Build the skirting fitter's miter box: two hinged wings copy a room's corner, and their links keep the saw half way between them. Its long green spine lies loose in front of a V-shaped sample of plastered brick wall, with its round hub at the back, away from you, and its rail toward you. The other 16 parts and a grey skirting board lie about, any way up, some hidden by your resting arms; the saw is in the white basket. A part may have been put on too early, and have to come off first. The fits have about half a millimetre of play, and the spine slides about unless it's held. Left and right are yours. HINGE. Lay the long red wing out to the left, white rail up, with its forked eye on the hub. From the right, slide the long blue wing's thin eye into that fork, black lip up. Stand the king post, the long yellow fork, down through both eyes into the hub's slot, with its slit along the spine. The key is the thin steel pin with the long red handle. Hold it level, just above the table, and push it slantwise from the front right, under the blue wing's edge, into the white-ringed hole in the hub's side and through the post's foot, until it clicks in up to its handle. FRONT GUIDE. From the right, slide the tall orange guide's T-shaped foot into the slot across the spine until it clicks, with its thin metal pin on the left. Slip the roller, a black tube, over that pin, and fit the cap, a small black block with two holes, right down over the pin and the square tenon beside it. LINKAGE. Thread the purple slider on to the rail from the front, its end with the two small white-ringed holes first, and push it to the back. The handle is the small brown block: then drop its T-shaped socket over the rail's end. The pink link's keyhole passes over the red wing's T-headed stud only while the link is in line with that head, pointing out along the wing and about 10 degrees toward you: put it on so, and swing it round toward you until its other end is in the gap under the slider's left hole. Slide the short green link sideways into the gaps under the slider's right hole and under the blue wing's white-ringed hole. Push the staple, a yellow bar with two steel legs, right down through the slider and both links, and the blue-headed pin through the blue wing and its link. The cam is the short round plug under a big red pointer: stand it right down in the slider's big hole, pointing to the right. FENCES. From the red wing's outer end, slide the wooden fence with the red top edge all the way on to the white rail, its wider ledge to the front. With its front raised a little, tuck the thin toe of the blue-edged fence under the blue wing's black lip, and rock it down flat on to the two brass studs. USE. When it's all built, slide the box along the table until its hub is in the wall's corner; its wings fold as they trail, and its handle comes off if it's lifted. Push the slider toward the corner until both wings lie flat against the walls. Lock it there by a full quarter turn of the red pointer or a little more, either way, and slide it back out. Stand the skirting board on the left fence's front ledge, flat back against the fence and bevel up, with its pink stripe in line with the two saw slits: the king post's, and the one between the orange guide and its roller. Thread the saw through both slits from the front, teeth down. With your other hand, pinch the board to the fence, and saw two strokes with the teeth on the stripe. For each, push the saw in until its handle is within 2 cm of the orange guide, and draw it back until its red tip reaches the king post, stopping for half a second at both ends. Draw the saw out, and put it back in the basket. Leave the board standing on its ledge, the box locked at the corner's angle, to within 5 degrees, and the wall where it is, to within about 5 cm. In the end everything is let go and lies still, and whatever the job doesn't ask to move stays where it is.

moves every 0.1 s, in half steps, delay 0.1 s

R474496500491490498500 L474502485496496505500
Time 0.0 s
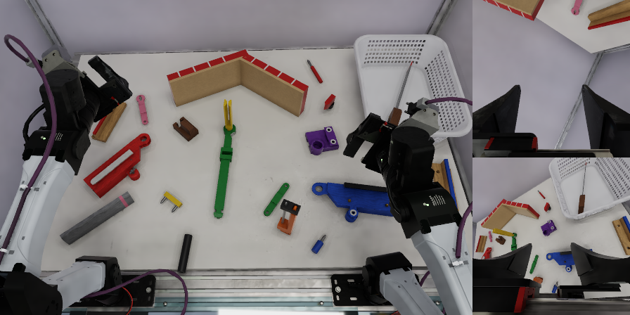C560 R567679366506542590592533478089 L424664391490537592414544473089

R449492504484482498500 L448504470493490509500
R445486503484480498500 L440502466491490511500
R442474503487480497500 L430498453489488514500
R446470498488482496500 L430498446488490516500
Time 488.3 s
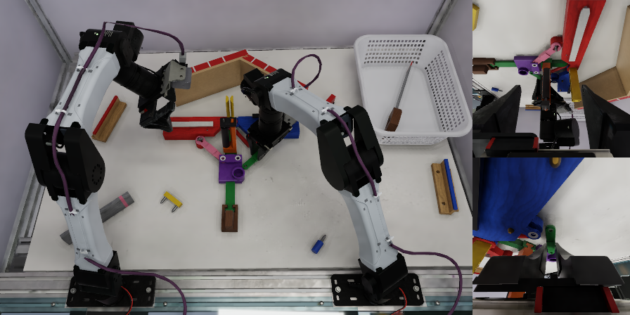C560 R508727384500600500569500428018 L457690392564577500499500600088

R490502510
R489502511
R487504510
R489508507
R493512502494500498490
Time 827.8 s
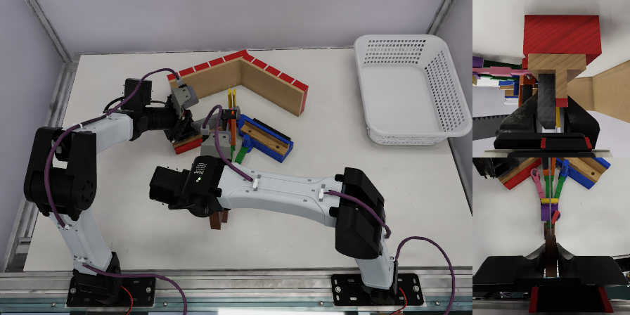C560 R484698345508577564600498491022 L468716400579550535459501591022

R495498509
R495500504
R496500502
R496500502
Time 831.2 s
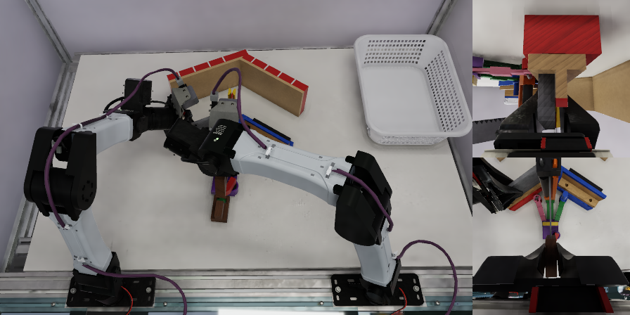C560 R487696363505578563600501491022 L468716400579550535459501591022

R490518523
R489518517
R489516514
R487516513
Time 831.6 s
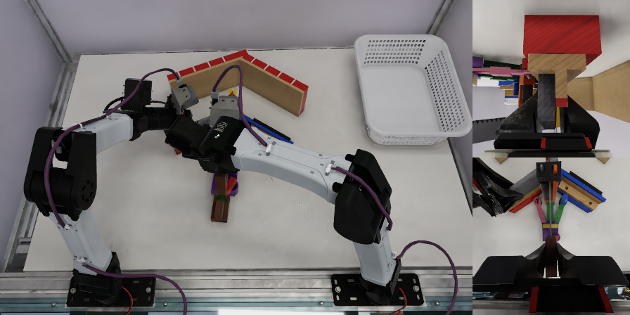C560 R487696365504577563600501491022 L468716400579550535459501591022

R487516513
R487516513
R493516509
R495510504
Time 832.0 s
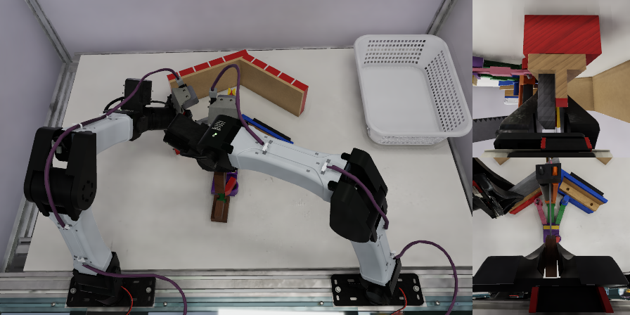C560 R486697366505577563600501491022 L468716400579550535459501591022

hold
R497496500
R497494500
R498496499
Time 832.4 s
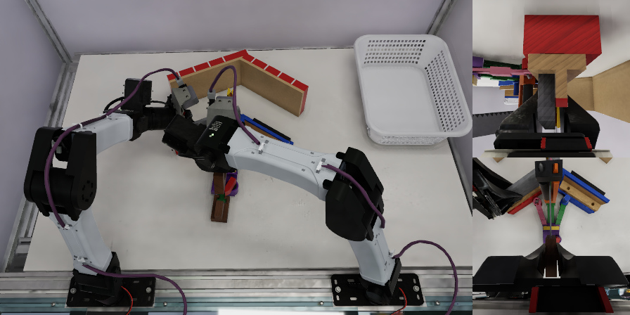C560 R486699366506578563600499491022 L468716400579550535459501591022

R498496499
R500496500
R500496503
R500496503
R500496500
hold
R500502497498500499490
R501506496496500499490
R501506496
R501508496
R499508494493498499490
R500508497493498499490
R497508498492500501490
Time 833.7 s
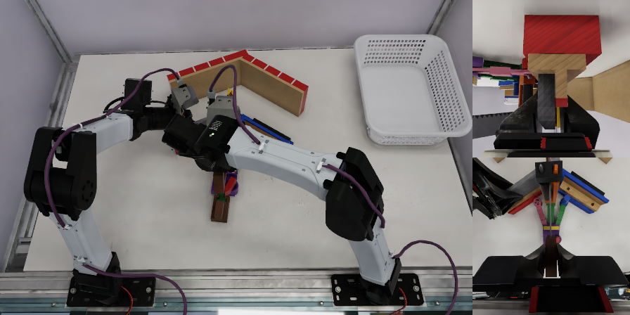C560 R486699366506578562600499491022 L468716400579550535459501591022

R497508498493500499490
R497510498494498501490
R498510496
R498510496
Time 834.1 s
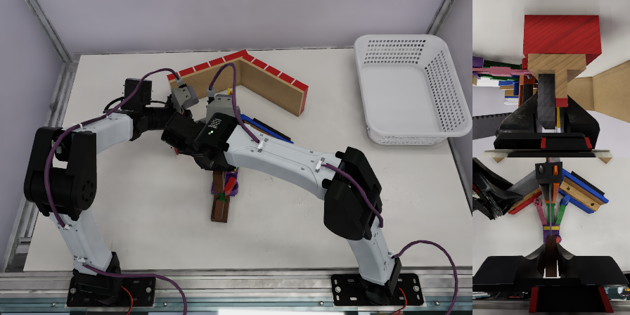C560 R486698367507578562600499490022 L468716400579550535459501591022

R498510496
R498510496
R498510496
R498510496
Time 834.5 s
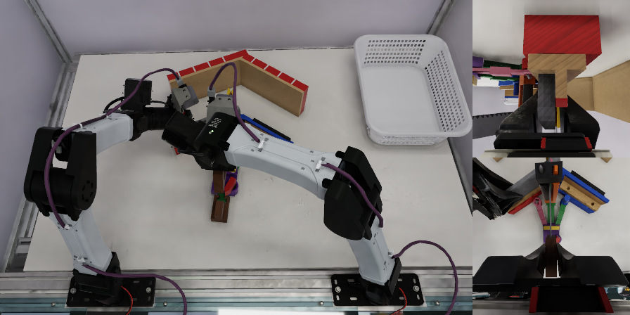C560 R486698367506579561600499490022 L468716400579550535459501591022

R498508496
R498508496
R499506494
R499504494
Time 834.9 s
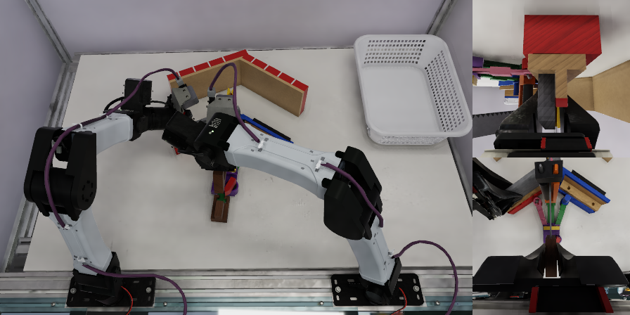C560 R486699367506579561600499491022 L468716400579550535459501591022

R499502494
R498498496
R500498497
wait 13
R500498500
R500498503
R501498506
R501498508
R500498510
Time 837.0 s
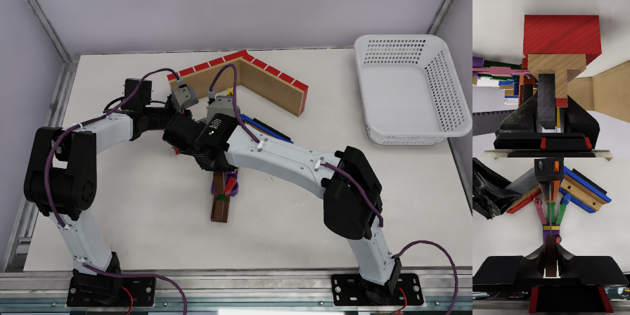C560 R486700367506579561600499491022 L468716400579550535459501591022

R500498513
R499498517
R498498522
R498498526
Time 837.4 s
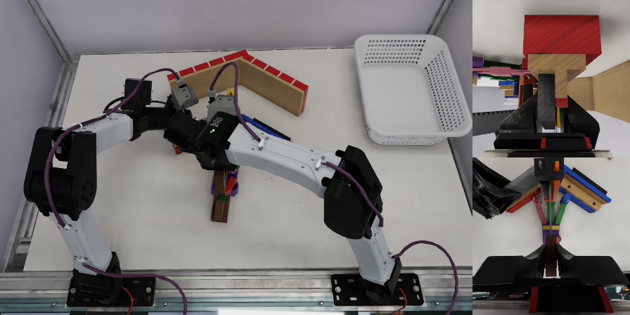C560 R486700367506580559600499492022 L468716400579550535459501591022

R498498529
R497500533506500499490
R496502538508500499490
R497504543508502499490
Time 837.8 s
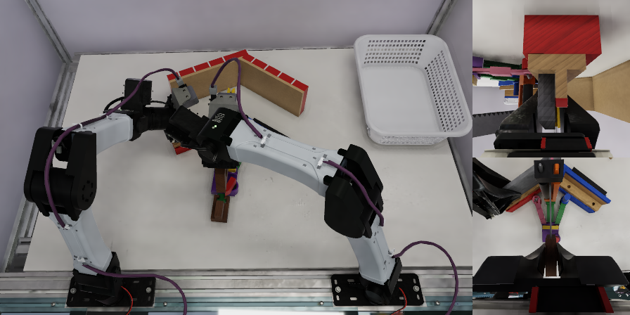C560 R487699367505582557600499493022 L468716400579550535459501591022

R495504549508502499490
R494504554510504500490
R494506556511504499490
R493508558511504499490
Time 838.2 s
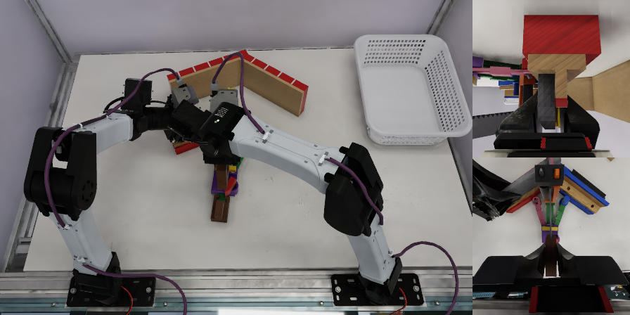C560 R487698369504583556600499493022 L468716400579550535459501591022

R495510562514504498490
R494510566514504498490
R495512572514504498490
R496512578516506499490
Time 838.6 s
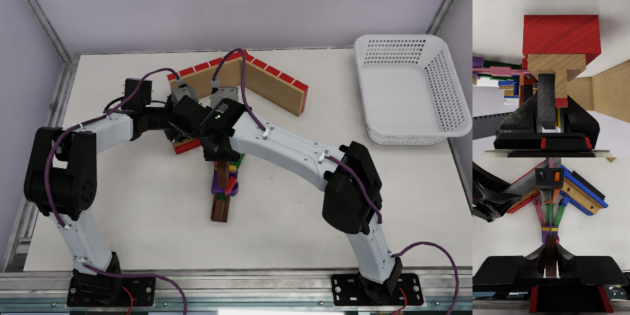C560 R487698370504584555600499494022 L468716400579551536458501591022

R497512579517506498490
R496510570516506499490
R496504560514504498490
R495502552514504498490
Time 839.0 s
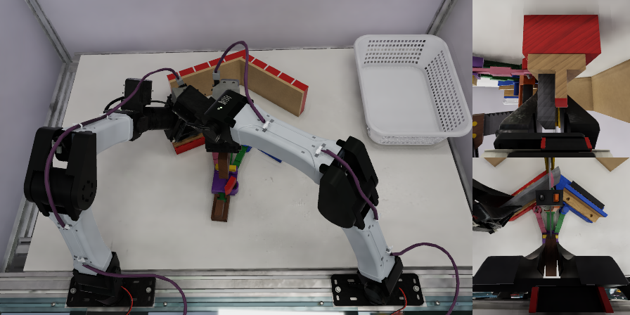C560 R488699377504583555600500494022 L468716400578551536458500591022

R495502552514504498490
R495502552514506498490
R495502552514506498490
R496502555514506498490
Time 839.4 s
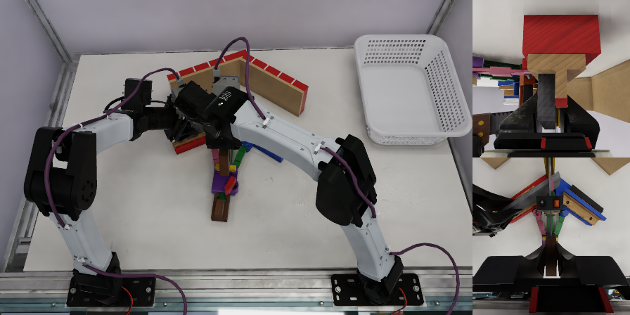C560 R488699378504583555600499494022 L468716400578551536458500591022

R497502553516506499490
R496502550516506499490
R496502545514506498490
R496502545514506498490
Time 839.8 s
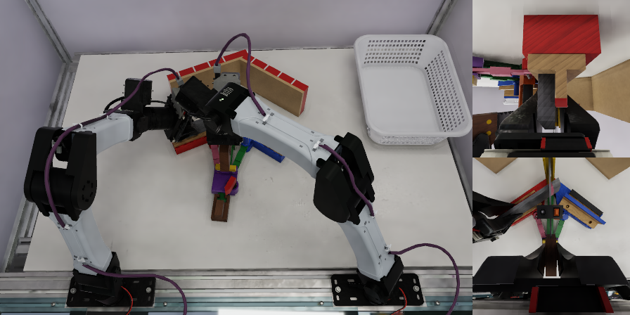C560 R488699381504584555600499494022 L468716400578551536458500591022

R496502548516506499490
R496502548516506499490
R496502548516508499490
R495500546516508499490
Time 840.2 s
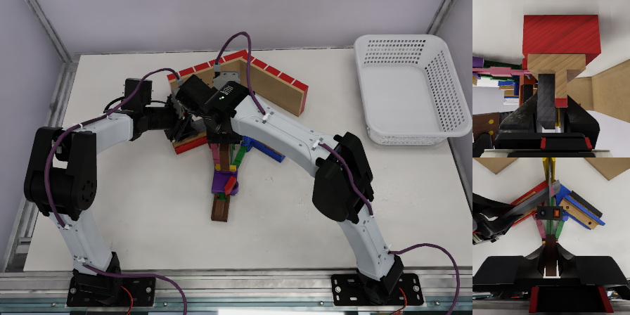C560 R488699382504584555600499494022 L468716400579551536458500591022

R495502546516508499490
R496502545516508499490
R497502543516508499490
R495502542516508499490
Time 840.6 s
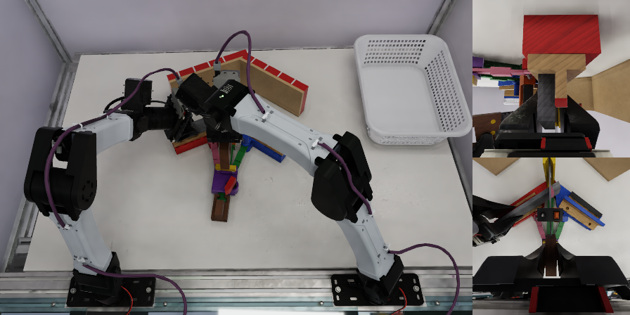C560 R488699383504584555600499494022 L468716400579551536458500591022

R495500539516506499490
R497500533516506499490
R497496520510504500490
R498494509507502501490
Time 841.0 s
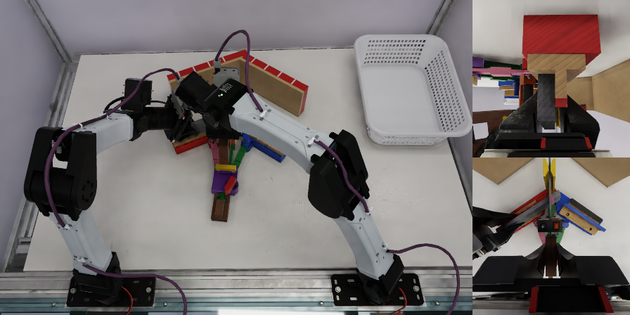C560 R488700387505581558600499492022 L468716400579551536459500591022

R499492504
R500492500
R500492500
R500492500
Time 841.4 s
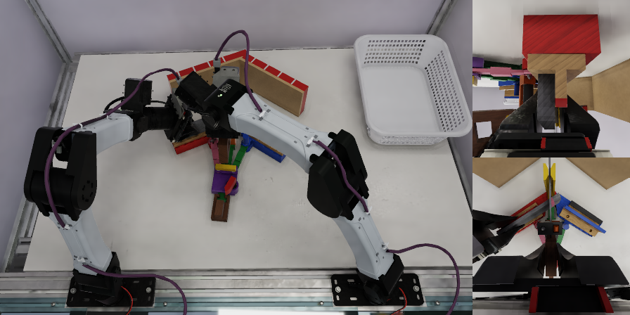C560 R488701388506581559600499491022 L468716400579551536459500591022

R503492500
R503494500
R503494500
R502494497
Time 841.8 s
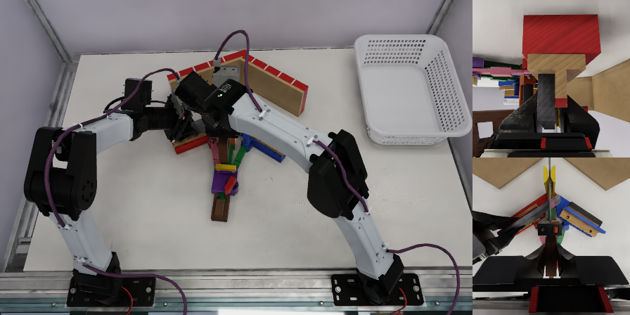C560 R488700388506580560600499491022 L468716400579551536459500591022

R502494497
R502496497
R502496497
R504496495
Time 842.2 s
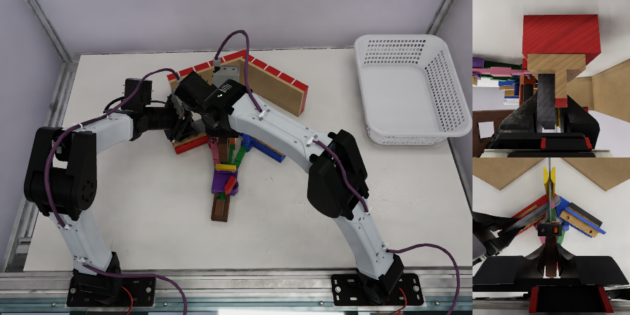C560 R488700389506580560600499491022 L468716400579551536459500591022

R502496494
R502496494
R502496494
R504496495
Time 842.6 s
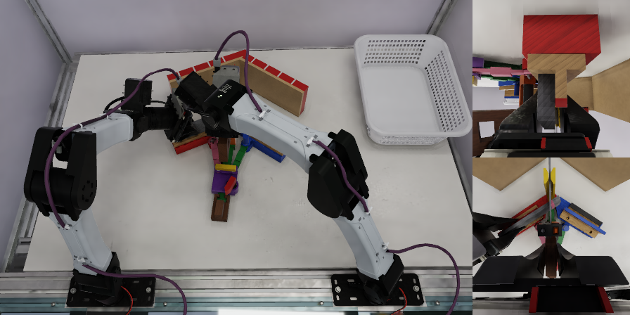C560 R488700389506579560600500491022 L468716400579551536459500591022

R505498491494500498490
R507500485491498498490
R505500486488498499490
R505500486486498499490
R503498490487498500490
R499498494487498500490
R499504494488500499490
R498510493488498499490
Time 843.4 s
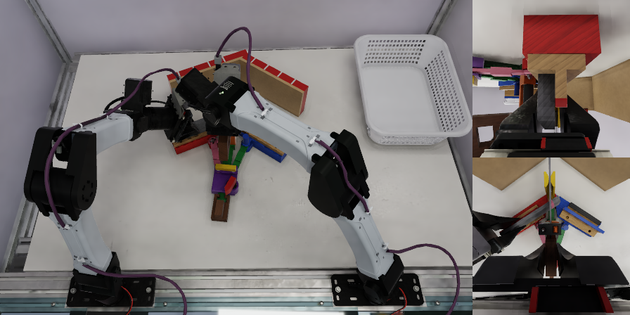C560 R488698389505580559600501491022 L468716400579550536459500591022

R498520493490498497490
R498526493490498497490
R498526493490498497490
R498526493490498497490
R498526493490498497490
R498524493490498497490
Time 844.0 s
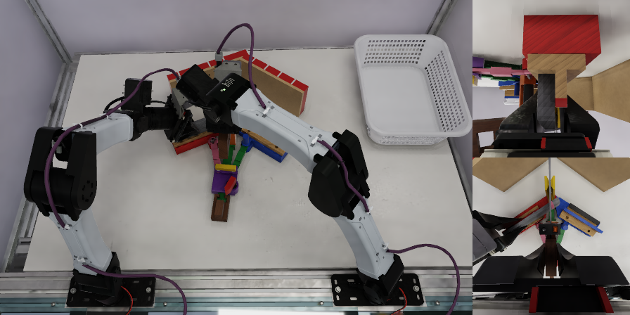C560 R488697389504580559600501491022 L468716400579550535459500591022

R498524493491498495490
R496524492491498495490
R497520490492498497490
R501510493
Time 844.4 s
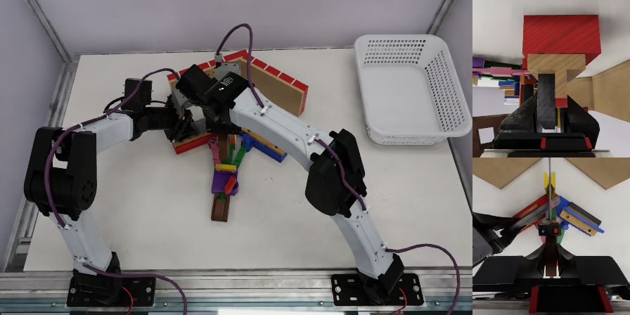C560 R488699389505582556600500491022 L468716400579550535459500591022

R502496497
R501496498
R501496498
R501496498
R503496500
R501496498
R501496498
R501496498
R503496500
R503496500
R501496498
R501496498
R501496498
R501496498
R501496498
R501496498
R502498497
R504498495497500500490
R502498497
R502498497
R501498496
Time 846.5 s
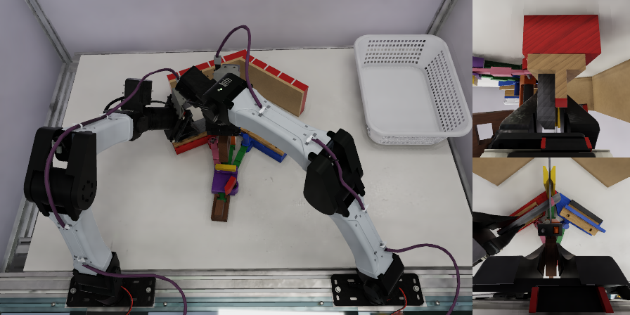C560 R488700388505583555600499491022 L468716400579551535459500591022

R501500498499502502490
R500500497
R499500494
R499500492
R500500490
R501500488
R501500486
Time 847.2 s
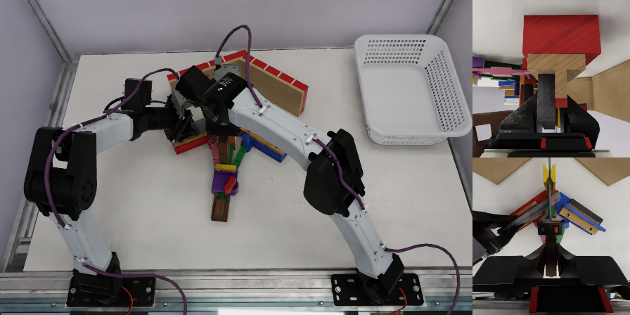C560 R488700388505584554600500491022 L468716400579551535459500591022

R501500483
R502500478
R501502476
R500502474
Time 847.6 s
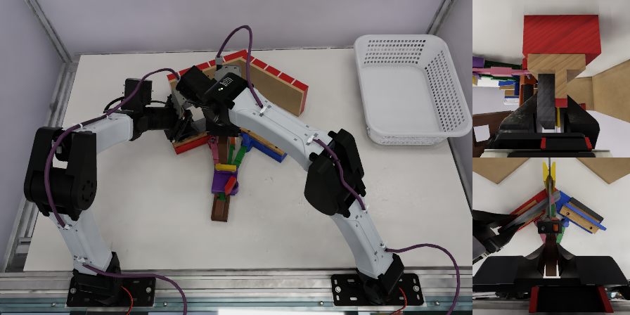C560 R488700387505584554600500490022 L468716400579550535459500591022

R498502473
R498504476
R498504473
R498504473
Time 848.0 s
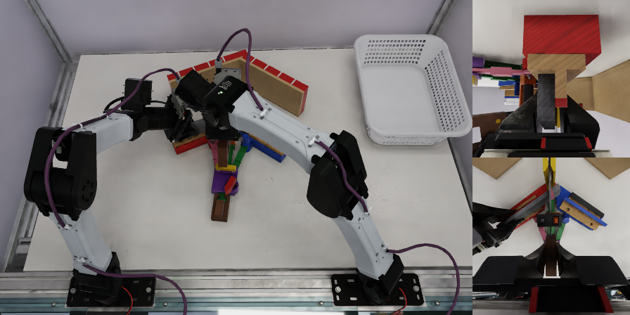C560 R488699384505584553600501490022 L468716400579550535459500591022

R498504473
R499504472501502498490
R498504470
R498504470
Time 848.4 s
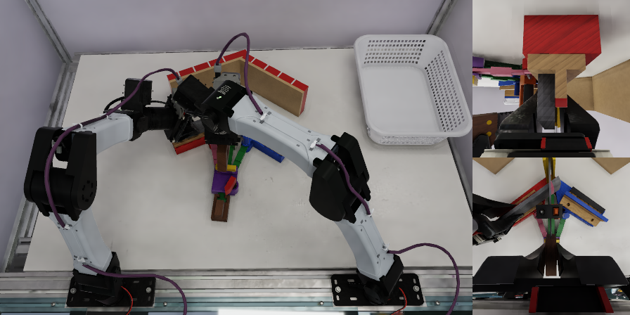C560 R487699381505585553600501490022 L468716400579550535459500591022

R499506469
R500506467
R500506467
R499506469
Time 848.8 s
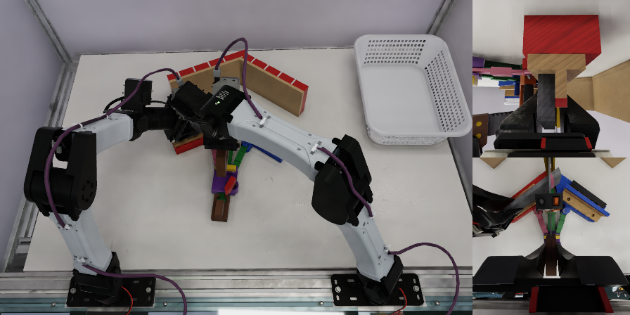C560 R487699377505585553600501490022 L468716400579550535459500591022

R499506472
R499506472
R501506473500500497490
R500506474
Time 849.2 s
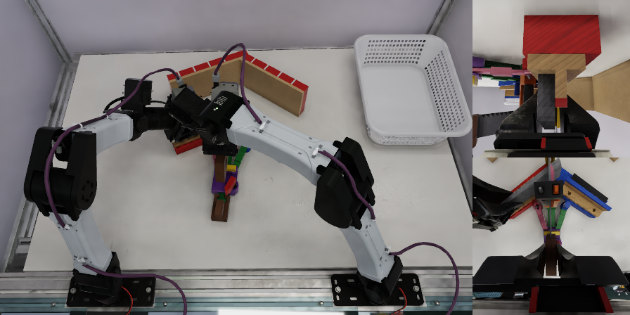C560 R486699374505585553600501490022 L468716400579550535459500591022

R500506474
R501506473
R500506470
R502506471
